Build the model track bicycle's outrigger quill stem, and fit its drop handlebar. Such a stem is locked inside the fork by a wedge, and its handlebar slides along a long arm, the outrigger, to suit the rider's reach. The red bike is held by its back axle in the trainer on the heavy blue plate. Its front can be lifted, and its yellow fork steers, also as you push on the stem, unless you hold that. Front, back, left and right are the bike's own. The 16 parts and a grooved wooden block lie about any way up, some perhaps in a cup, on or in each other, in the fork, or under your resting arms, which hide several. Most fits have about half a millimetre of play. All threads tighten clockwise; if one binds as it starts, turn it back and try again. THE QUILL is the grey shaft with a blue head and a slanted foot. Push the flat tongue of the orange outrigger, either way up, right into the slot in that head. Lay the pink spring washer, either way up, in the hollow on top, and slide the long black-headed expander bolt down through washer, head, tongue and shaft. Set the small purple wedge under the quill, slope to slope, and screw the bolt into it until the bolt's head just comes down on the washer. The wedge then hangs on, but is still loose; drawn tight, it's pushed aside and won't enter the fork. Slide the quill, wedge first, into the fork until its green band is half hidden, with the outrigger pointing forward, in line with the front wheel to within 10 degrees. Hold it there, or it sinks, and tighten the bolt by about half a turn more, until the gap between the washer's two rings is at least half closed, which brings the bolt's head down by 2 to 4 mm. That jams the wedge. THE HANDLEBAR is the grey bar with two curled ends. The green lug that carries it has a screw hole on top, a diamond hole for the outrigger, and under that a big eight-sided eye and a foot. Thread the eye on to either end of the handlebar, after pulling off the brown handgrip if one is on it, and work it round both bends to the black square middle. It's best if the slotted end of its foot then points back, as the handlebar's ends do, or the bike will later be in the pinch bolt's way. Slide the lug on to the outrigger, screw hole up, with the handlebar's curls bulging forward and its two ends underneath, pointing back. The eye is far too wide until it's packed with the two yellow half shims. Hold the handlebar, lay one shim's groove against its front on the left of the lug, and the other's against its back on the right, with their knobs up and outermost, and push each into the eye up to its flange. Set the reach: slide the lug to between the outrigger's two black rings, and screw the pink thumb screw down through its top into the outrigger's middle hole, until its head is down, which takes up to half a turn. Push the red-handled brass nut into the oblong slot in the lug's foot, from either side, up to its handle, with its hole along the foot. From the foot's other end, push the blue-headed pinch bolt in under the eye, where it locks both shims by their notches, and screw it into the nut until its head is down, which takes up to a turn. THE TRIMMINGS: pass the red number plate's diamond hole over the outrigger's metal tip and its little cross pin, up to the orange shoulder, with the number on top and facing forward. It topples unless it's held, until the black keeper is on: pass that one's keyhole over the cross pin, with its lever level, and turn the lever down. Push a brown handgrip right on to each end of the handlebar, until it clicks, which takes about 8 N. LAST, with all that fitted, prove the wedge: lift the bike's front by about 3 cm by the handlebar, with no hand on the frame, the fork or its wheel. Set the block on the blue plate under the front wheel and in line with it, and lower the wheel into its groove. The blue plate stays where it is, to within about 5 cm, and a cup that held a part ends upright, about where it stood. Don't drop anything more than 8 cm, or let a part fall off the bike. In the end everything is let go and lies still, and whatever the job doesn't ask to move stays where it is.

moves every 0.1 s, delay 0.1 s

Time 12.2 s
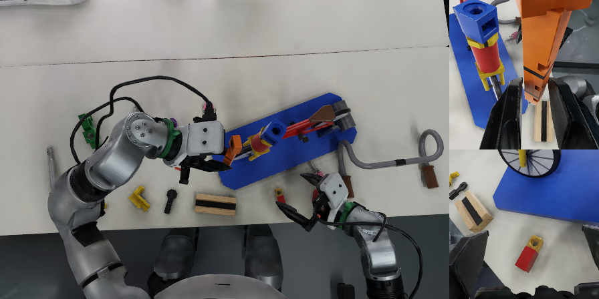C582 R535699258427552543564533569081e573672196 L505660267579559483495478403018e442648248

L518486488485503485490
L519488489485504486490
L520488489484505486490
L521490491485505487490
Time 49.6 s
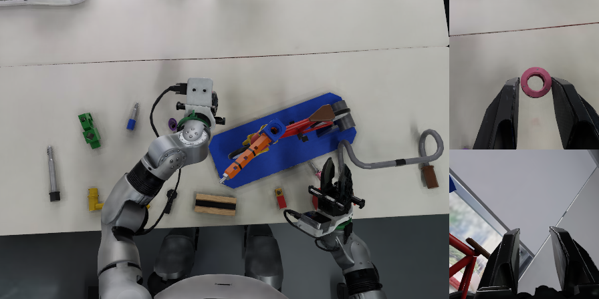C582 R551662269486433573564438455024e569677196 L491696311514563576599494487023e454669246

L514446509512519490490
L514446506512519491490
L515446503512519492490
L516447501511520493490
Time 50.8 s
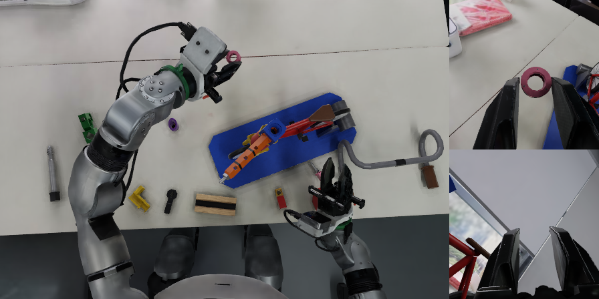C582 R551662269486433573564438455024e569677196 L506653311568551553566489426023e453640253

L515489474494513503490
L517494475495512505490
L523497472495514507490
L518496479497511506490
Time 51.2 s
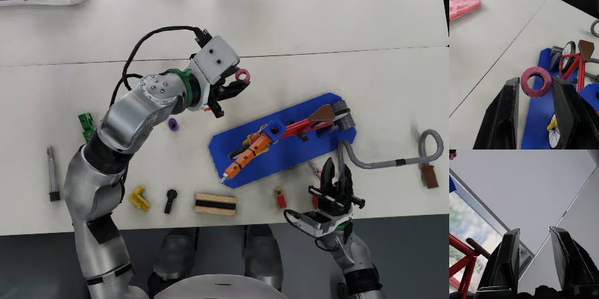C582 R551662269486433573564438455024e569677196 L511650301572559535552486416023e455633253

L517501481497510508490
L520505478497512511490
L523508475497513514490
L518510480498511514490
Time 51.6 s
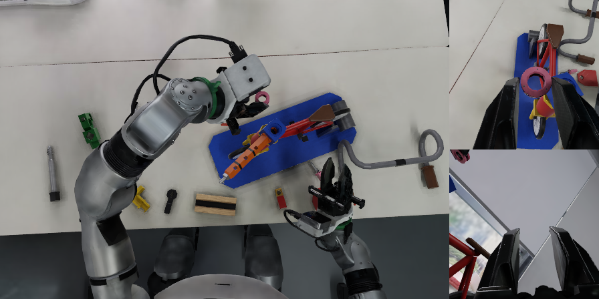C582 R551662269486433573564438455024e569677196 L519652291569569520539488409023e461629254

L511507488499506511490
L508506492501504510490
L507506493501504510490
L507505493502504510490
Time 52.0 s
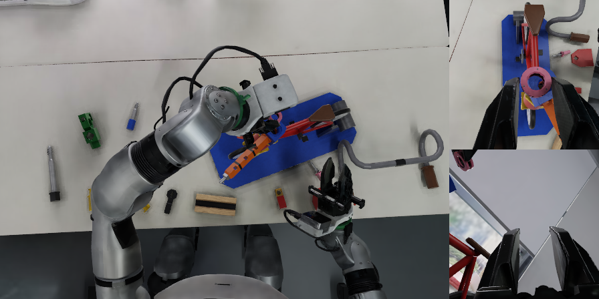C582 R551662269486433573564438455024e569677196 L523656285559580512531492405023e468625253

L505503496502503508490
L502503498501501505490
L501503500501501504490
L501503500502501503490
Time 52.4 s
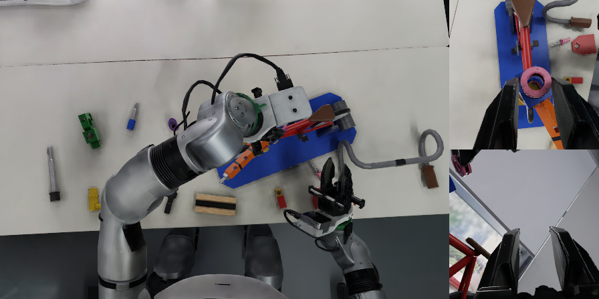C582 R551662269486433573564438455024e569677196 L525659283551585510527495404023e472624252

L501503500502501503490
L502503499502501503490
L501502500
hold
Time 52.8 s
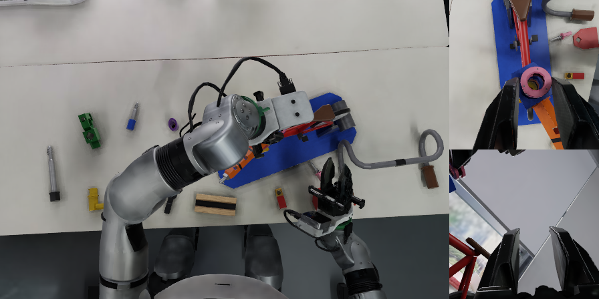C582 R551662269486433573564438455024e569677196 L525661282548587509525496403023e473624252

L501497502
L501497502
L501497502
L501497502
L501497501
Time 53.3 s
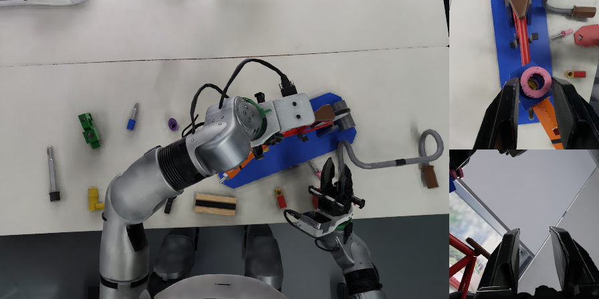C582 R551662269486433573564438455024e569677196 L525661282547588510525497403023e474624252

L502497501
L502498500
hold
hold
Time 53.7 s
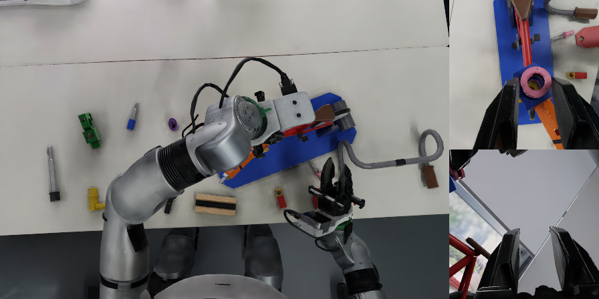C582 R551662269486433573564438455024e569677196 L525661282547588511526498403023e473625252

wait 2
L500500500502500494490
L500501500504500489490
L501501497504501485490
L503499495505501484490
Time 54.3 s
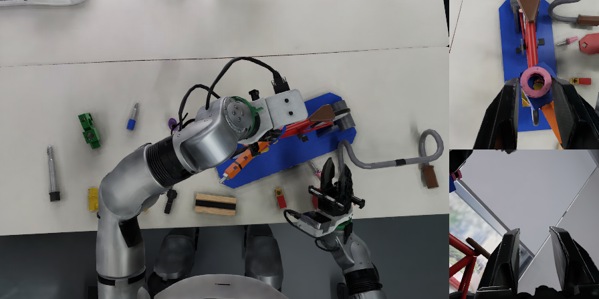C582 R551662269486433573564438455024e569677196 L524662284554583514528499404023e469628254

L504498496505501486490
L504499495503502488490
L503500496501502493490
L502500496500502497490
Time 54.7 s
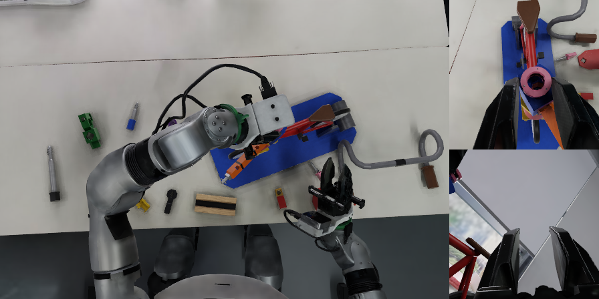C582 R551662269486433573564438455024e569677196 L524662284566573518527500404023e462635255

L501500497
L501500498
L501500498
L501500498
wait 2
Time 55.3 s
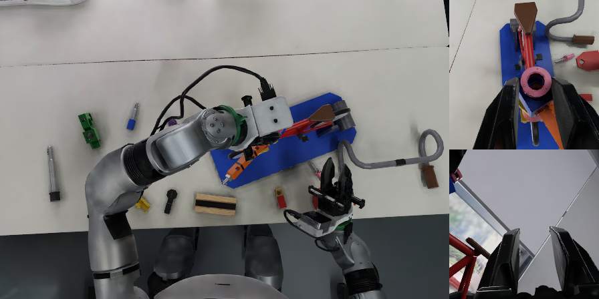C582 R551662269486433573564438455024e569677196 L525662283567572518526499404023e461636255

hold
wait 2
L500502499
L499505499
L499506499
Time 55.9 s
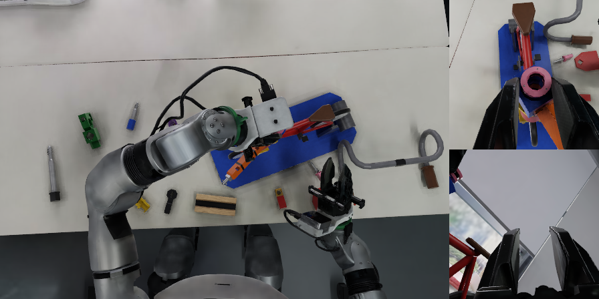C582 R551662269486433573564438455024e569677196 L525662283567572518526499403023e461637255

L499504499
L498504499
L497504499
L497504499
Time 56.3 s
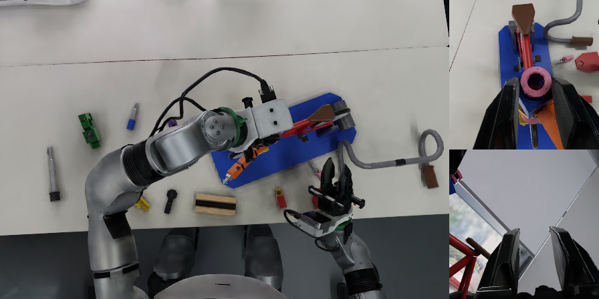C582 R551662269486433573564438455024e569677196 L525662283568571518526500403023e460637255

L496503499
L496503500
L496503500
L496504500
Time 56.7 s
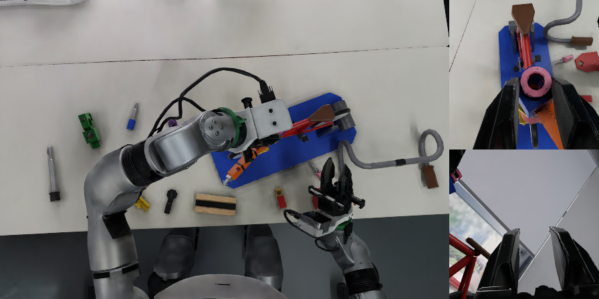C582 R551662269486433573564438455024e569677196 L525662283568571518526500403023e460637255

L497504500
L497504500
L497503500
L497503500
L498503500
L500500500500500500490
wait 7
L500500500500500500514
L500500500500500500512
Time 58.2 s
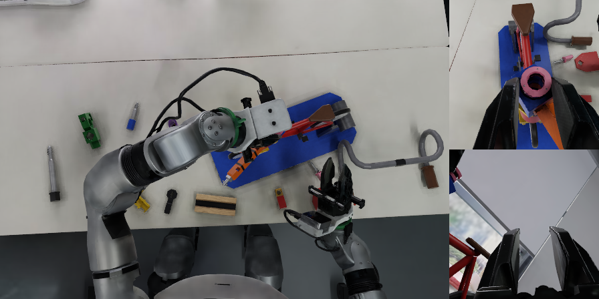C582 R551662269486433573564438455024e569677196 L525662282568571518526500403024e460637255

L500500500500500500509
hold
hold
hold
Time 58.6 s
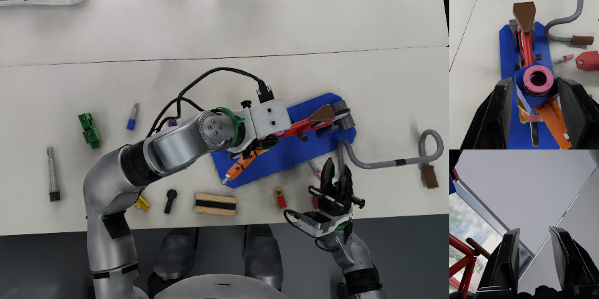C582 R551662269486433573564438455024e569677196 L524662283568571518526500403033e459637255

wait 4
L497497499500500500511
L493493498500500500511
L484487497500501500506
L477480499502500500500
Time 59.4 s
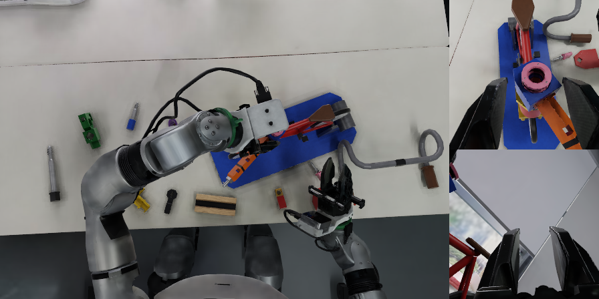C582 R551662269486433573564438455024e569677196 L522662282567572516526498403044e458637255

L472481504506502501500
L469488505507504503500
L466494509509505504500
L466498508510506506500
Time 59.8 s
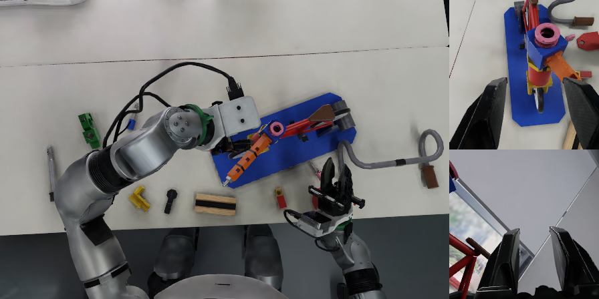C582 R551662269486433573564438455024e569677196 L510659283564575517525501403044e450633252

L465501506510507508500
L466503504509507510500
L466506503509507512500
L466508503509508513500
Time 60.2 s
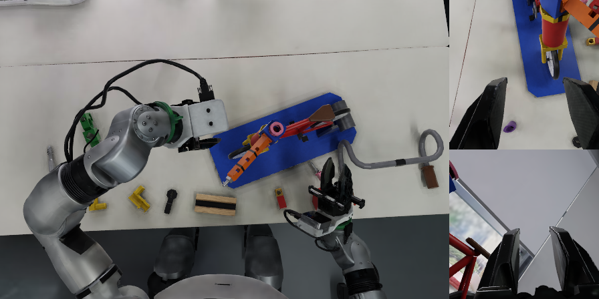C582 R551662269486433573564438455024e569677196 L496661283557580518518510402044e441631247

L472507503508507511500
L471508503508508512500
L469511502508508514500
L474509503508507512500
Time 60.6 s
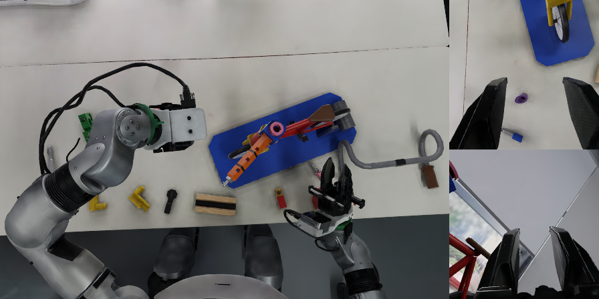C582 R551662269486433573564438455024e569677196 L484665284546587520509518402044e436631242

L474511501507509512500
L470513501507510513500
L475511501507508511500
L476512500507510511500
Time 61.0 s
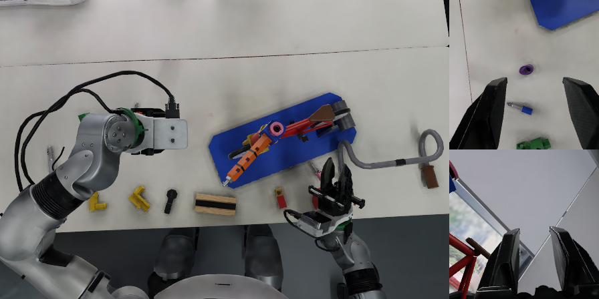C582 R551662269486433573564438455024e569677196 L473671283533592521498524403044e432631238

L473515499507512512500
L476512500507510510500
L478513498507512509500
L475516496508514509500
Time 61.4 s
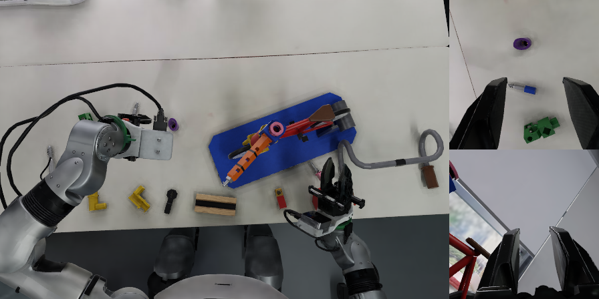C582 R551662269486433573564438455024e569677196 L463677282523594524483528405044e428632232

L478514497507513508500
L479514494508514507500
L477515492509516506500
L479513492508514505500
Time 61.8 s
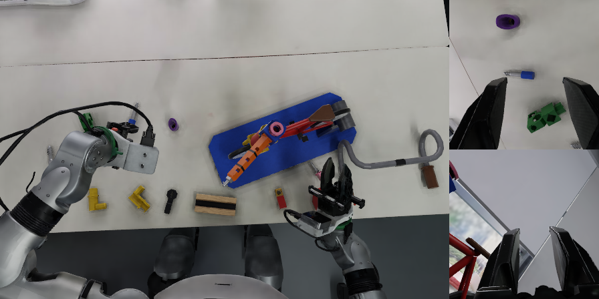C582 R551662269486433573564438455024e569677196 L454683279518595527470531410044e425633227

L481512490508516505500
L476512487509515505500
L478511487508513504500
L478509486507514505500
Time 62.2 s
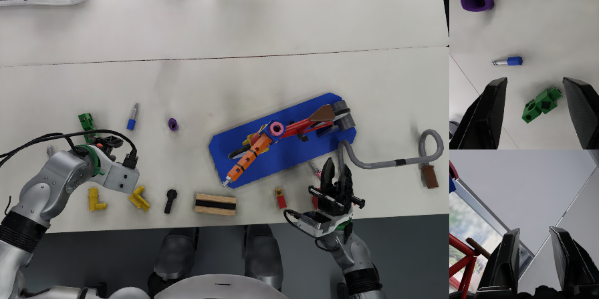C582 R551662269486433573564438455024e569677196 L445688275516593533455536419044e422632219

L474508484507515507500
L475506484506513506500
L475506484505513508500
L471506482504514510500
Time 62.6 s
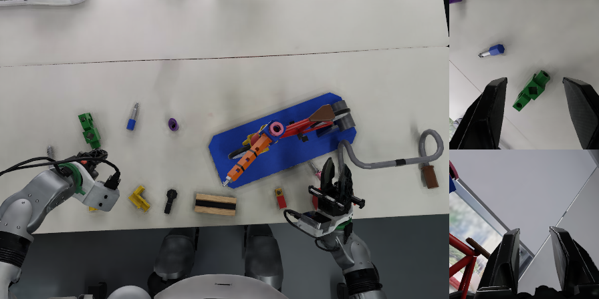C582 R551662269486433573564438455024e569677196 L436691270513591538440538429044e422631213

L476504485503511509500
L476505485500512510500
L473506484500513511500
L467509480498516513500
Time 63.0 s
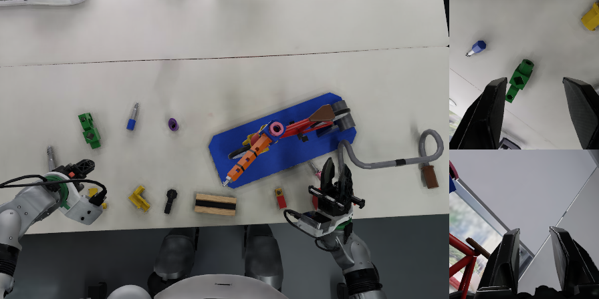C582 R551662269486433573564438455024e569677196 L427692266508591540427533441044e422629209

L467510479496517513500
L470512479493517512500
L472514478491517511500
L477515478490516509500
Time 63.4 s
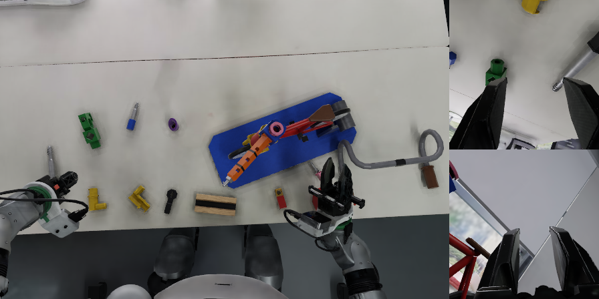C582 R551662269486433573564438455024e569677196 L417696261502593537412519457044e422629209

L480514479490514507500
L483512481491511505500
L488508485493506503500
L490506486494504502500
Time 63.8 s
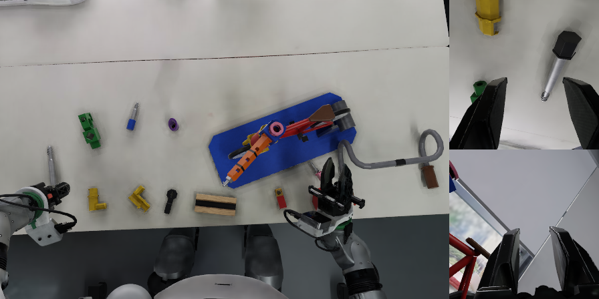C582 R551662269486433573564438455024e569677196 L411700256500596529405509471044e422630211

L492506486493503501500
L492507485493503501500
L492506486493503502500
L492506486494503502500
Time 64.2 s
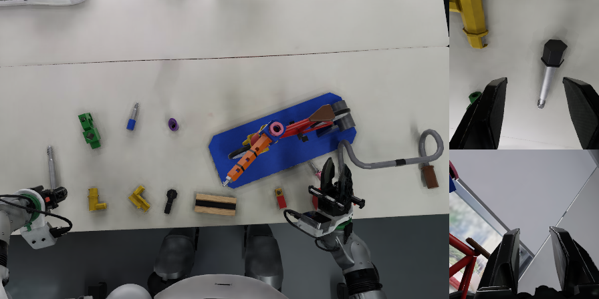C582 R551662269486433573564438455024e569677196 L409701254500597525403506477044e422631212

L492506486493503501500
L491506486494502501500
L493504488495500501500
L495502490496499501500
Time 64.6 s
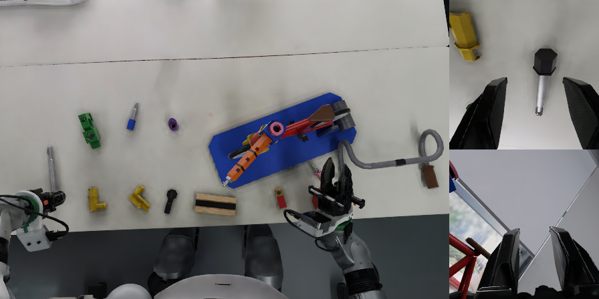C582 R551662269486433573564438455024e569677196 L408703252500598521402504482044e421632213

L496501493497499500500
L496501493497499500500
L497501493497498500500
L497500493497498500500
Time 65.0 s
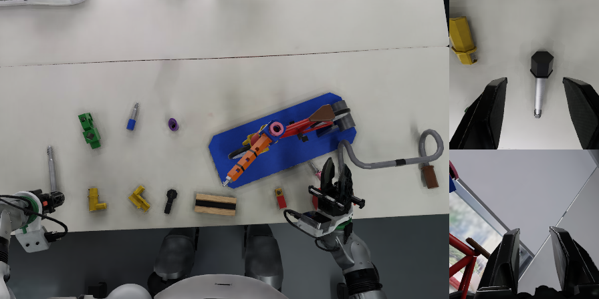C582 R551662269486433573564438455024e569677196 L407703252499598520402503482044e421632213

L498500494
L498500496
L499500498
hold
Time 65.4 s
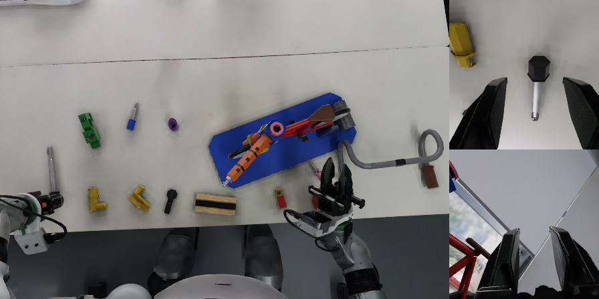C582 R551662269486433573564438455024e569677196 L407703250499598518402503481044e421632213

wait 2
L498508501500499502500
L496514502499498503500
L496516504499497503500
L498512505
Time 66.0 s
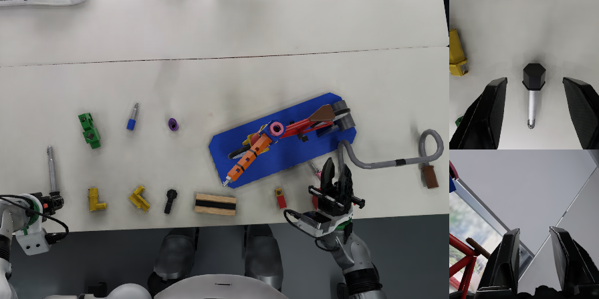C582 R551662269486433573564438455024e569677196 L406706250497599516402500480044e421633214

L499510504
L500509503
L500509503
L500507503
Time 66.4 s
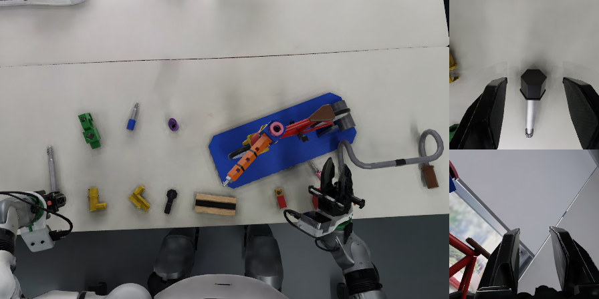C582 R551662269486433573564438455024e569677196 L405710251496599516402499478044e421635216

L501507503
L501508503
L501506502
L500503502
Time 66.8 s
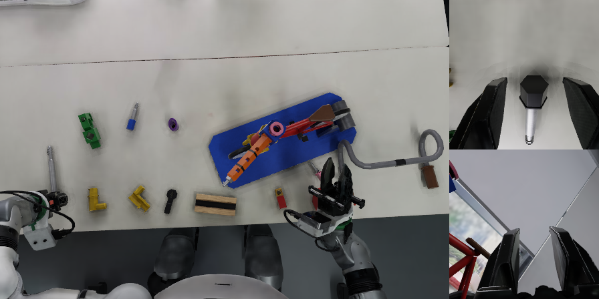C582 R551662269486433573564438455024e569677196 L405712251495599516402499478044e421637217

L501501502
L501501501
L502501501
L502501501
L501501501
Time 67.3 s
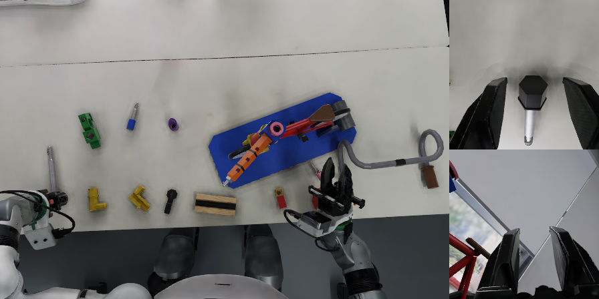C582 R551662269486433573564438455024e569677196 L405713251495599516402499478044e421637218

hold
hold
hold
hold
L500500500500500500460
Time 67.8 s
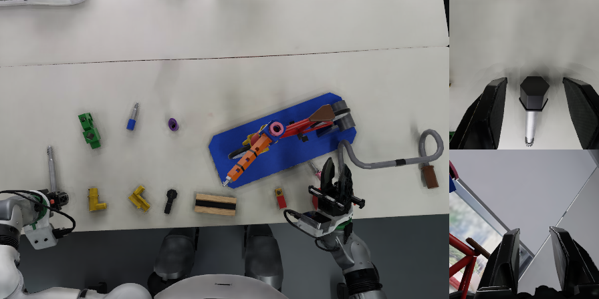C582 R551662269486433573564438455024e569677196 L405713251495599516402499478044e421637218

L500500500500500500460
L500500500500500500471
L500500500500500500479
L500500500500500500479
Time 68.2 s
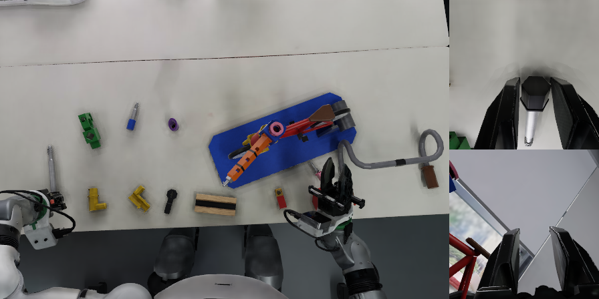C582 R551662269486433573564438455024e569677196 L405713251495599516402499478022e421637217

L500500500500500500479
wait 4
L500491500
L500482500
L508475512505501498490
L515474524510502497490
L521478533513502496490
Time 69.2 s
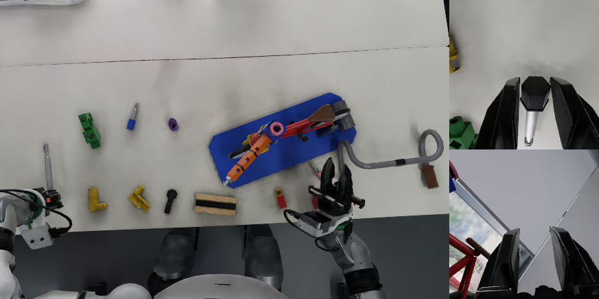C582 R551662269486433573564438455024e569677196 L406707253496598519402501478022e421635216

L524482536515502495490
L523484536515502495490
L524482537516501494490
L524480537516501494490
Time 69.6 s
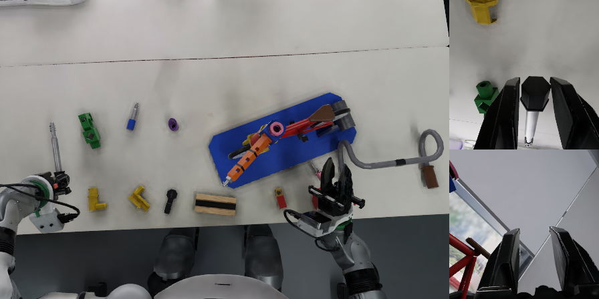C582 R551662269486433573564438455024e569677196 L413701265502593536402509480022e421633216

L526479536515501494490
L527477536515501493490
L528475535515500492490
L529474534516500492490
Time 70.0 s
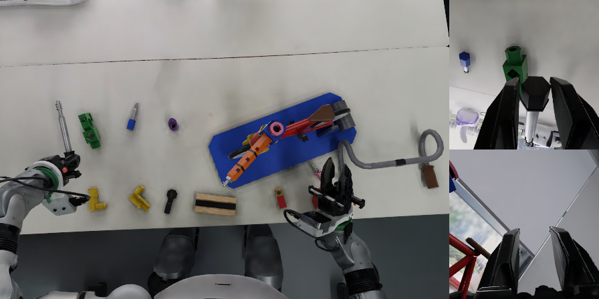C582 R551662269486433573564438455024e569677196 L420696275507588548403518482022e422633217

L535469537517500490490
L542463540519500488490
L542463537517499487490
L539467530514499488490
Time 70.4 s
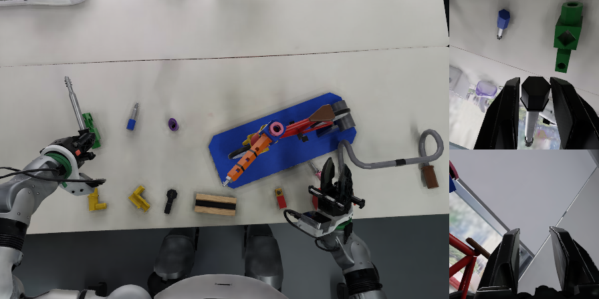C582 R551662269486433573564438455024e569677196 L432688286516577562406531485022e422634218

L537469526512499488490
L538470523511500487490
L540471521509500486490
L541472520508500486490
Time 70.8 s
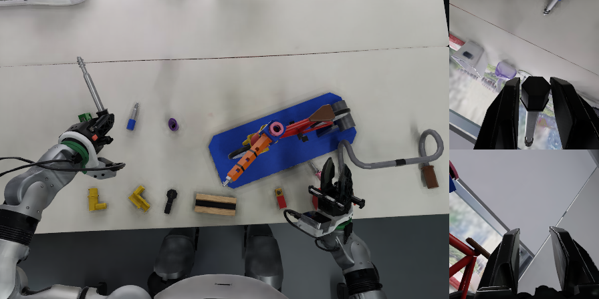C582 R551662269486433573564438455024e569677196 L443681294524567570412545488022e422635221

L542473518506500485490
L543475516505499484490
L541476514504499484490
L541476512502499482490
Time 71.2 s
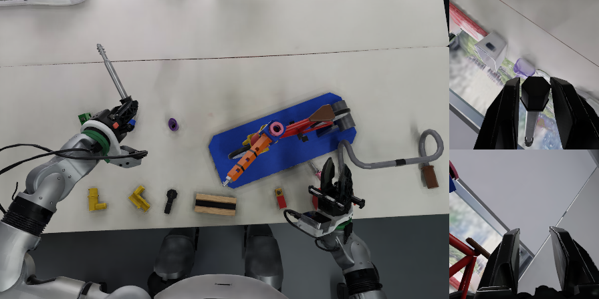C582 R551662269486433573564438455024e569677196 L457676299533560573420559488022e424637226

L543476512500499481490
L533479509501499485490e505510513
L531478510500497484490e506511512
L532474511499496481490
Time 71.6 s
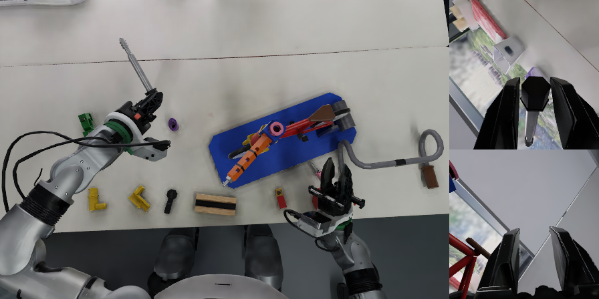C582 R551662269486433573564438455024e569677196 L469674301542556571432572483022e426640231

L534470513498495478490
L529471513497494478490
L524470515496493478490
L521469515496492479490
